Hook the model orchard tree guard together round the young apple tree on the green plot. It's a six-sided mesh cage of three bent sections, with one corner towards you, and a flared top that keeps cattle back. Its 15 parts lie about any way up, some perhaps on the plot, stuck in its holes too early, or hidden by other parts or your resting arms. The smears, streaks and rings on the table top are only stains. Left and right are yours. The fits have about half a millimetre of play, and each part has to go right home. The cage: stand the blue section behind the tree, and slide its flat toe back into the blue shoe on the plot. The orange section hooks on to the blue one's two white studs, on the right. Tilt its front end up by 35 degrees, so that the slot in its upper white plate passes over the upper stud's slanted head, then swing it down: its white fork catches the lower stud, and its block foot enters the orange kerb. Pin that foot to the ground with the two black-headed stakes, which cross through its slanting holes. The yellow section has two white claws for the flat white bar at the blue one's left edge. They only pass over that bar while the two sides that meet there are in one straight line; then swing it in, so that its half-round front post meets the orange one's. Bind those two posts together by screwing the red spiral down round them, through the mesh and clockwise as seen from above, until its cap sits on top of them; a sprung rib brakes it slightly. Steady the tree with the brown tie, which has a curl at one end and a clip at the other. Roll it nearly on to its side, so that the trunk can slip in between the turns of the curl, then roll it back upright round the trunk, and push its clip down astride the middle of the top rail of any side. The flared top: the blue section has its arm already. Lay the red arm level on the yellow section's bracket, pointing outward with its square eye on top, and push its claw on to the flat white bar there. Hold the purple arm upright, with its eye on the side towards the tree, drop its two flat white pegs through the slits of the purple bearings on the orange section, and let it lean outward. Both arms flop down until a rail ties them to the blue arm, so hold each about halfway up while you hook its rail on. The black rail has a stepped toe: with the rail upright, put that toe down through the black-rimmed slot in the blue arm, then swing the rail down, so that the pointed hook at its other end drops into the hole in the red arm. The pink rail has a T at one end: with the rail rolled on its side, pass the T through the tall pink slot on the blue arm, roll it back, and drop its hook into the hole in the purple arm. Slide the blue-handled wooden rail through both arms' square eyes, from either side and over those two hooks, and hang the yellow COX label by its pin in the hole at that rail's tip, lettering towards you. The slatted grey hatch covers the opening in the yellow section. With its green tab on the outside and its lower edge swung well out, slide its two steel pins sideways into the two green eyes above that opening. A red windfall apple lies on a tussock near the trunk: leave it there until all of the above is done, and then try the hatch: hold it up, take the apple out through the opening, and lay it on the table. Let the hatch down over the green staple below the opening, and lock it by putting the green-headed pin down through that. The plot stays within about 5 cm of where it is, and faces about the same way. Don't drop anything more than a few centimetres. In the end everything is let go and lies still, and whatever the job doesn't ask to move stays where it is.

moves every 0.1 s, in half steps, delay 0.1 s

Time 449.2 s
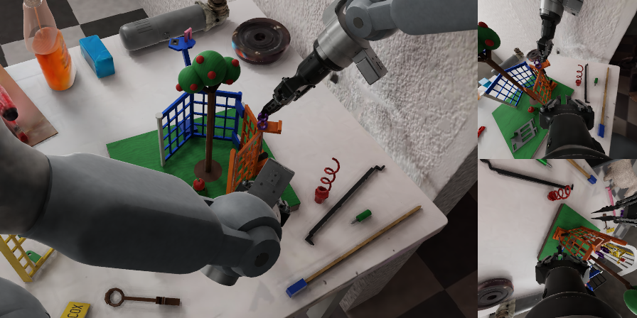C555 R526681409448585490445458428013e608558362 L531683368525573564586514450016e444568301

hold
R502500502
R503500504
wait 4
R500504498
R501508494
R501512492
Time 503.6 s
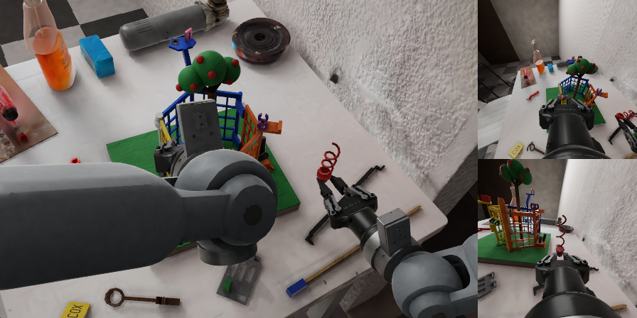C555 R555687383467531589589481541019e659620329 L493650365481564575597502523017e430563283

R497482496520498488490 L540546452506516511500e533496547
R493478493520498488490 L538548450506518513500
R497492494511500492490e499522482 L522536465503510508500
R493482493517500491490e498530476 L511518482
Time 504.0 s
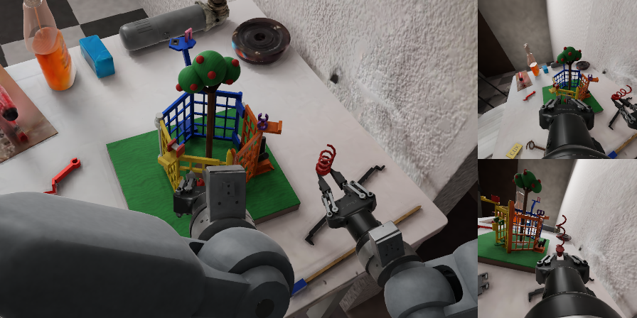C555 R554683383467523592587470539019e657624328 L498658358484559579599508515017e434563289

R495468495528500485490 Le514482512
R490466492531500482490 Le516478511
R490466492531500482490e489536476
R490466490531500482490e495540464
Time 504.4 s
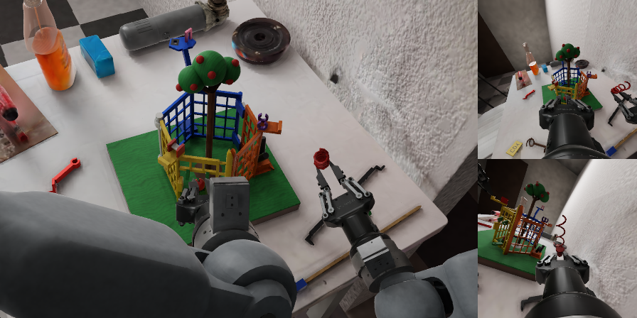C555 R552675382468505595582452530019e655629325 L498657358483559579599508515017e436562291

R494466491531502482490
R494464489531502482490
R492462487533502482490e495530471 Le511484506
R491460485533502482490e499530462 Le512484508
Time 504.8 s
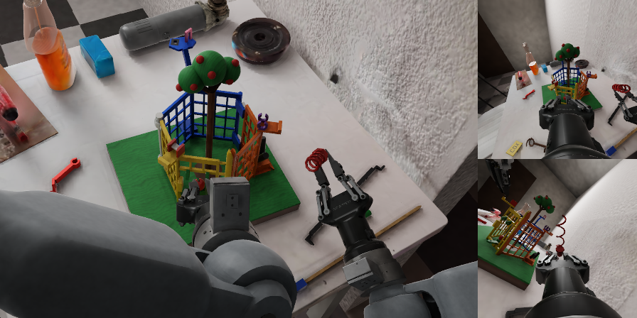C555 R549665380468486594575436516019e653635321 L499658358484559579599507515017e436561291

R497466486529504482490
R497460486531504482490
R497458486533502480490e505514473
R497456486531502480490e510514466
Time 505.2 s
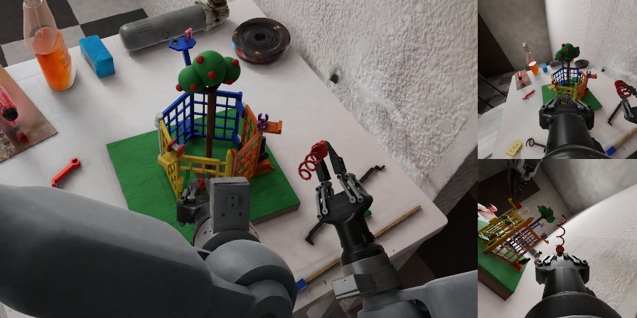C555 R548656377467468589566425498019e653638317 L499658358484559579599508515017e437560292

R506462487529506480490
R501460484531504482490
R499458482531504480490e508506478
R499458482531504478490e513506471 Le507490505
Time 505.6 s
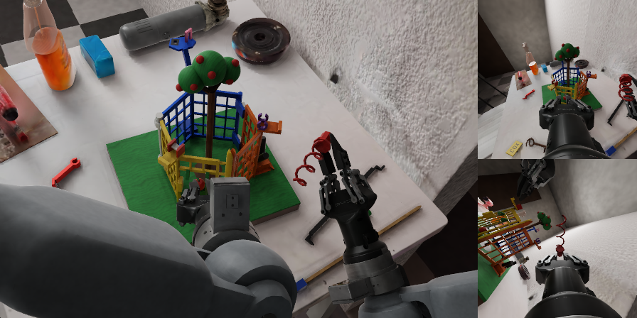C555 R547647374463453581554419478019e654639314 L499658358484559579599508515017e437559292

R505462481529508480490 Le507490505
R502460479531506480490
R498460476531504478490
R497460474531506478490e523516425
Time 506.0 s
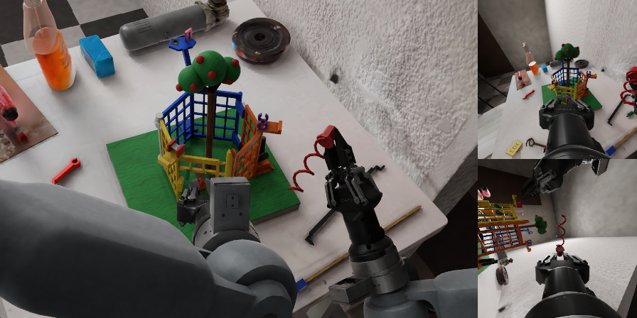C555 R547638369458442570540419457019e657640308 L499658358484559579599508515017e438558293

R499462474529508478490e522530390
R506468479527510479490
R504466477527510479490
R500468476526508477490e508510423
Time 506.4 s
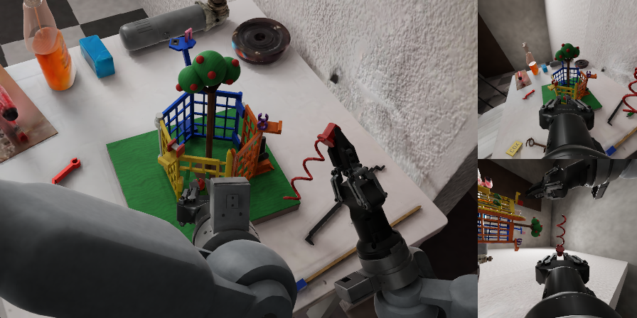C555 R544630363449435557522426436019e660642293 L499658358484559579599508515017e438558293

R500472478526508477490
R500478490526508477490
R495484495526508475490e504500469
R489490498526508475490e503500475
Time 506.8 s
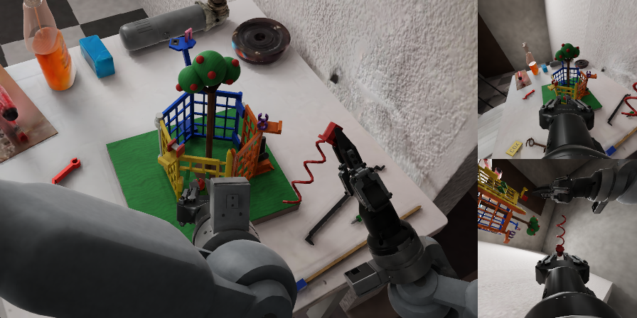C555 R543626360441435548507436423019e662642286 L499658358484559579599508515017e438558293

R488492500524506475490
R476494502526502475490
R466494504528498475490e491508508
R454496513530496476490e473524507
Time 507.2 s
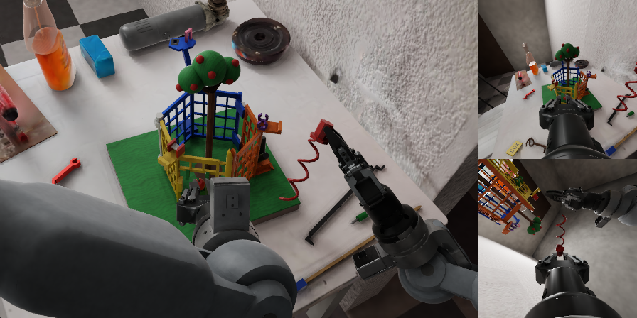C555 R537626360429439535495454411019e660643288 L499658358484559579599508515017e438558293

R447496522529496478490
R438494528529492482490
R434492527528490485490e442540537
R449496520520492488490e443540513
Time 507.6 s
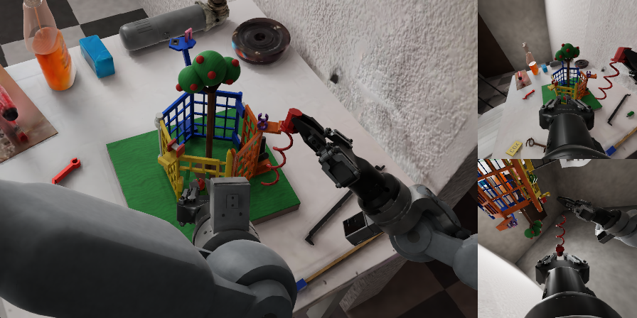C555 R525625364420444520496472404019e654647293 L499658358484559579599508515017e438558293

R461490519519496492490
R458492516521494492490
R460490514519494492490
R471496507513496494490e463520511
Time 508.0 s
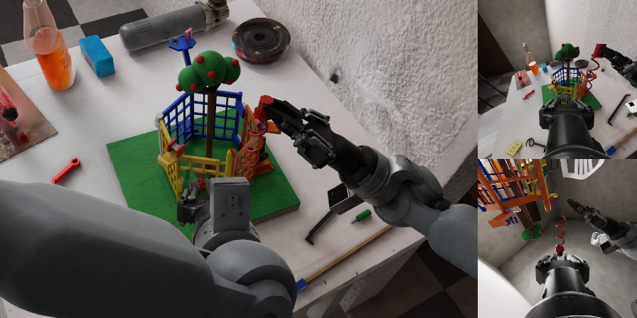C555 R517623368416446510497486401019e645652298 L499658358484559579599508515017e438558293

R476498502511496496490e462522501
R481496508510496498490
R481496508509496496490
R482496503509498496490
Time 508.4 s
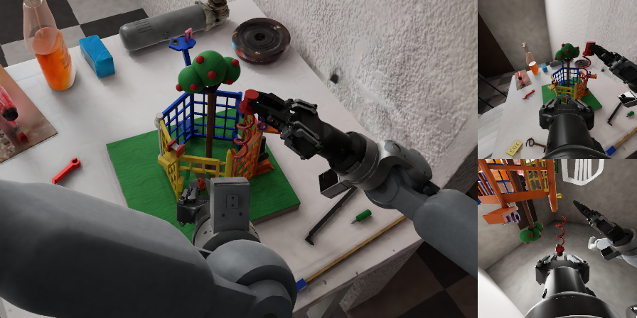C555 R513622369415448504499493400019e639655300 L499658358484559579599508515017e438558293

R483498497508498497490e478510502
R487500498506496497490e475512498
R491496504506498499490
R489498504508498499490
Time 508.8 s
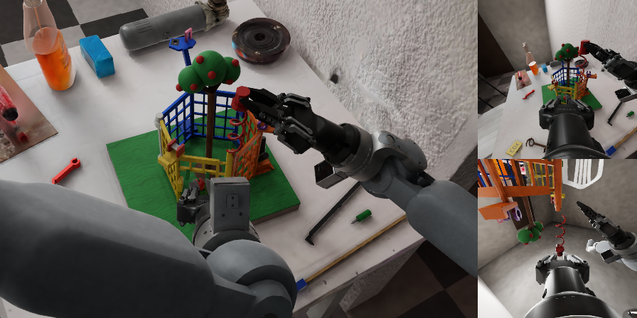C555 R511622369414450500501498400019e636656302 L499658358484559579599508515017e438558293

R490498500506498499490
R494500499
R497502496
R497502496
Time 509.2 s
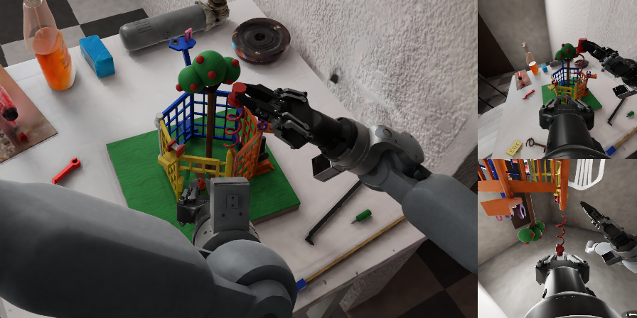C555 R509622369413450498502501400019e635656304 L499658358484559579599508515017e438558293

R497502496
R497502496
R497502496
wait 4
R500506500500500498490
R500510500499500496490
R498512502497502494490
R500512502
R502506498
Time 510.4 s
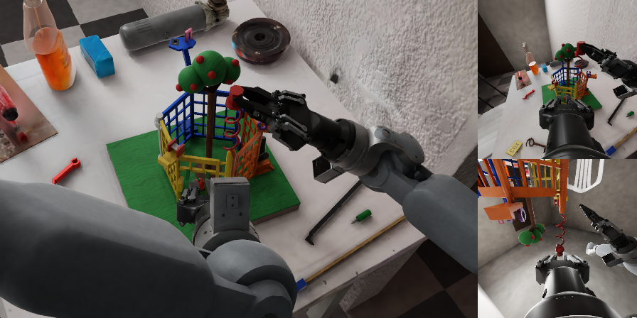C555 R509623370412452499501499400019e636656303 L499658358484559579599508515017e438558293

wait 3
R502504500
R502504500500500498490
R502504500
hold
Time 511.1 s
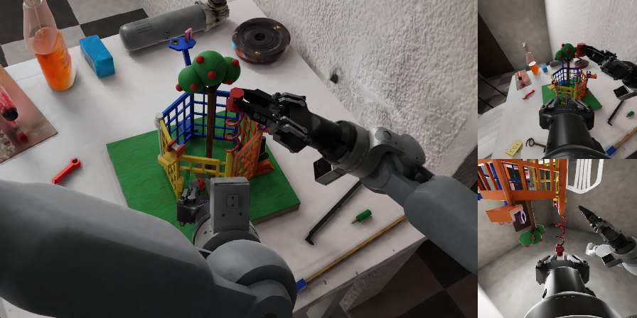C555 R509624369412453499501499400019e636655303 L499658358484559579599508515017e438558293

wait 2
R500504500
R500510500
R500514502
R498512500
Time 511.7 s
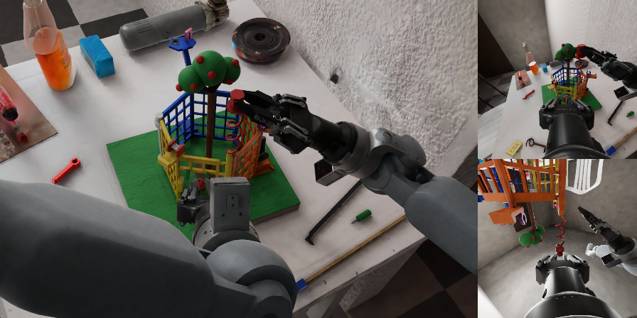C555 R509626370412453500501499400019e636656303 L499658358484559579599508515017e438558293

R498510500
R498510500e484512489
R500514500e481512485
R503508504
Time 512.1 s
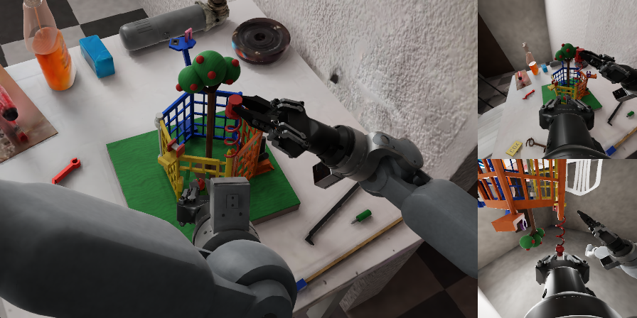C555 R509628369412453499501499400019e634657302 L499658358484559579599508515017e438558293

R501510504
R500510502
R500512502
R500510500
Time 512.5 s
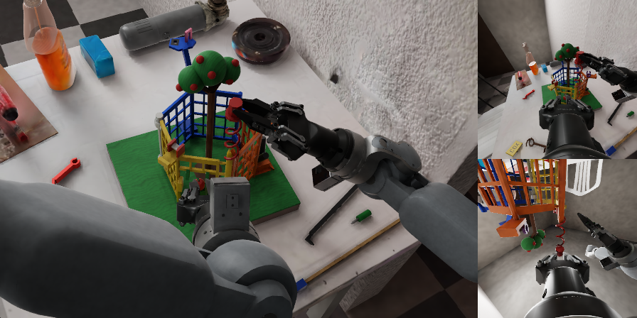C555 R509630370412453500501499400019e633658300 L499658358484559579599508515017e438558293

R500506500e486508490
Re488508490
R501498504
hold
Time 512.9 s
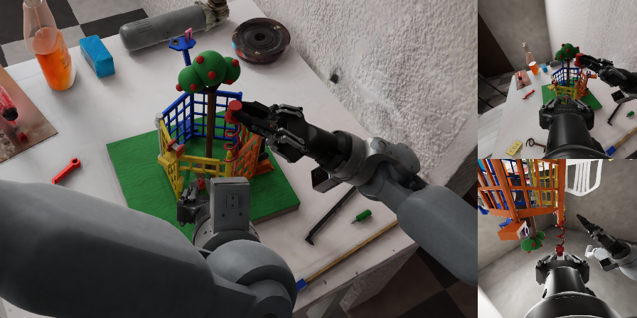C555 R509630369412453499501499400019e632658300 L499658358484559579599508515017e438558293

hold
R500504502
R500510502
R500512502
R500508500
R500508500
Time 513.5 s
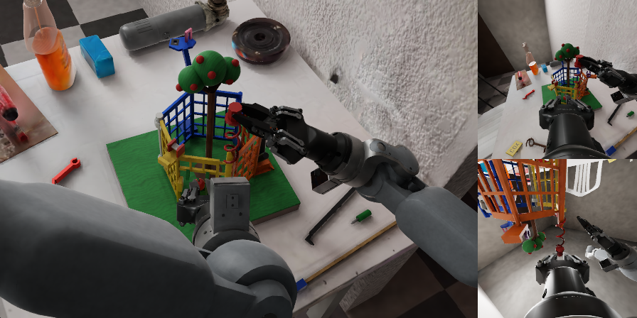C555 R509632370412453500501499400019e631659299 L499658358484559579599508515017e438558293

R500510500e484508489
R500514500e481510487
R500508502
R500510502
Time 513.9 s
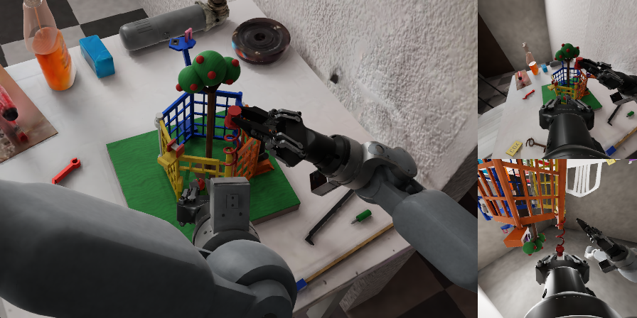C555 R509634369412453499501499400019e629660298 L499658358484559579599508515017e438558293

R500510500
R500514500
R500510500e484508491
R500510500e484508489
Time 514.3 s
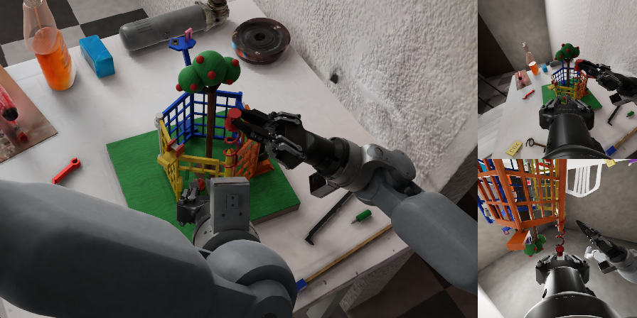C555 R509636369412453499501499400019e628660297 L499658358484559579599508515017e438558293

R500510502
R500514502
R500510500
hold
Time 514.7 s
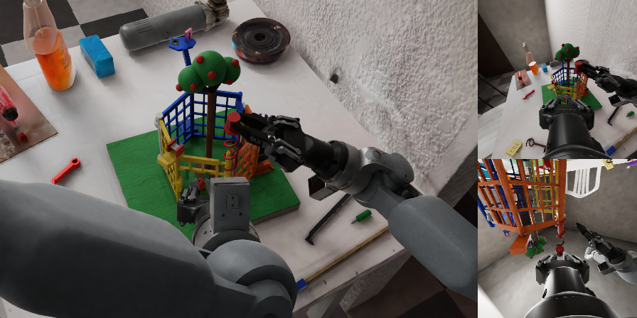C555 R509637370412453500501499400019e626661296 L499658358484559579599508515017e438558293

hold
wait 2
R500502500500500500514
R500500500500500500514
R500500500500500500512
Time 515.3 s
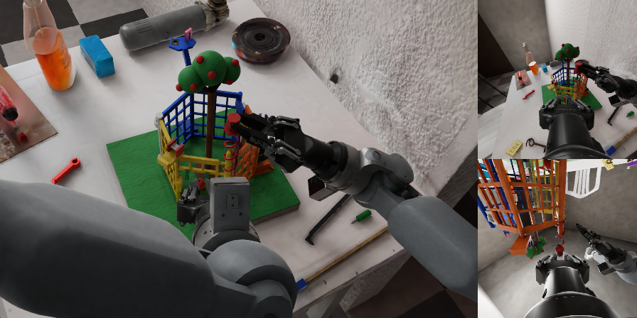C555 R509637370412453500501499400030e626661296 L499658358484559579599508515017e438558293

hold
hold
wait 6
R522512500
R543522500
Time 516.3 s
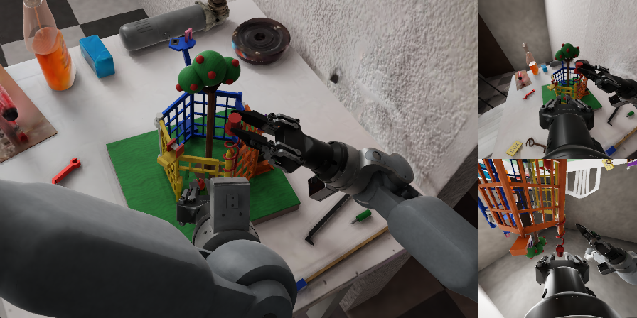C555 R510637369412452499502499400032e628661296 L499658358484559579599508515017e438558293

R553524513499504492500
R552512517497506484500
R544486520497510474500
R537470522496514468500e578466481
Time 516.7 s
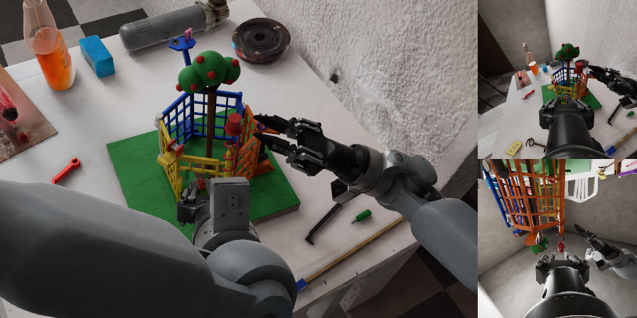C555 R520641372407463505497496400032e637657294 L499658358484559579599508515017e438558293

R532456520496514466500e577460490
R532458518496512466500
R521460516498510466500
R511464516495510464500
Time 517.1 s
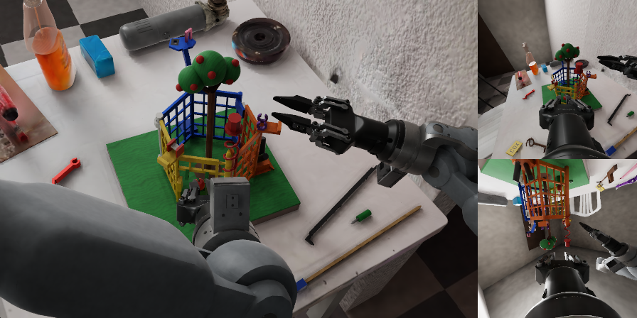C555 R526635378402488515486493401032e651649294 L499658358484559579599508515017e438558293

R492466512493508465500
R479466510493508465500
R471466509492508467500
R471466507490506467500
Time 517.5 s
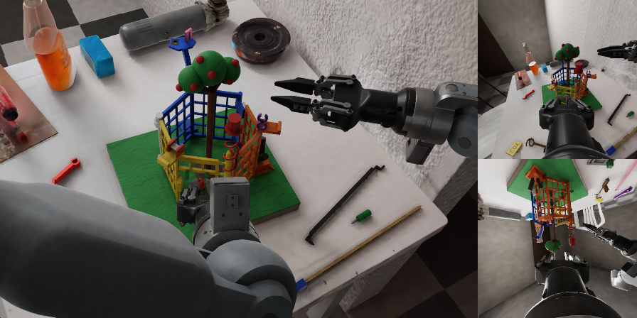C555 R522631381404519522475490404032e656641305 L499658358484559579599508515017e438558293

R471468509488506468500e490464591
R472466513488508468500e491448605
R474474511488508468500
R474474511488508468500
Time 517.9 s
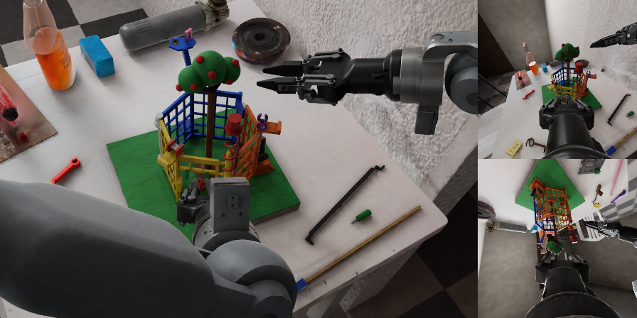C555 R516625383413542524467483407032e656625325 L499658358484559579599508515017e438558293

R491486508487510464500e530300620
R503488506485512464500
R512488500486514466500
R514484497486514468500
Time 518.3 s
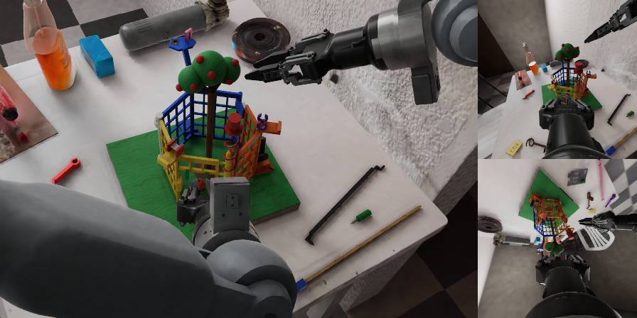C555 R516624382425562523456480412032e657596342 L499658358484559579599508515017e438558293

R513484495484514468500e469358540
R511482496484516470500e458372534
R512482500485518472500
R511486496483518473500
